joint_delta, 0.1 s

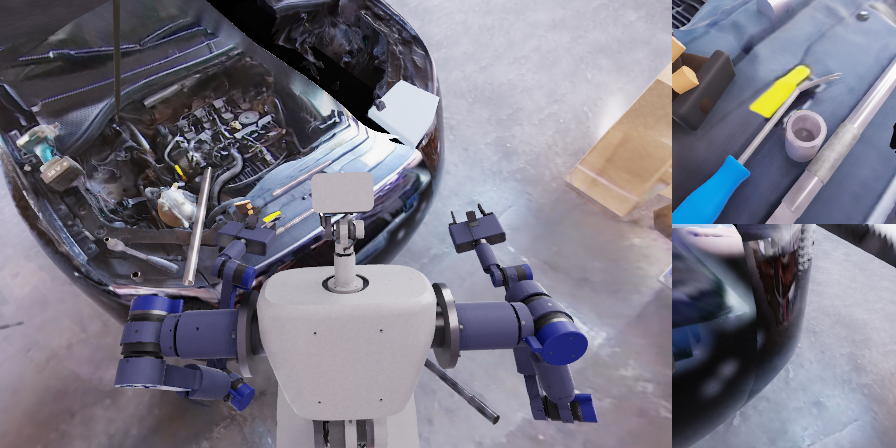R joints -82 65 113 -142 26 38 -8, 444 -421 45, 94 2 -34, 13 -95 29, 82. L joints 45 102 -55 -132 22 87 -6, 398 255 92, 75 -19 -63, -26 -97 -1, 82. Camera -157 14 1156, 46 0 -89, -3 -100 -2

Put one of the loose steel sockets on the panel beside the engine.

L475518519502496540501500
